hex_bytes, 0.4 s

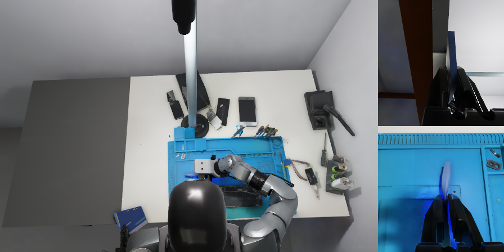R 34 1010 245, -63 77 -3, -2 2 100, 7. L -227 1024 61, -12 1 99, -1 -100 1, 6. Camera 1028, 0 92 40, 100 0 0

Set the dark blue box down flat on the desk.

7E880F8097F17E97FAFFF8008037FC7FF8077FCFFF
